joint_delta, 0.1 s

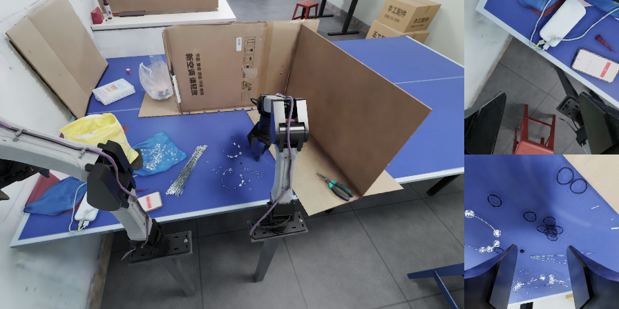R joints -6 111 81 -53 0 36, 359 -227 60, 12 0 -99, -68 -73 -8, 59. L joints 79 89 116 -92 23 39, 97 476 330, 45 31 -84, 57 -82 1, 87. Camera -306 14 793, 66 -12 -75, -18 -98 0

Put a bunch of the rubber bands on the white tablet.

R501542494507501501501
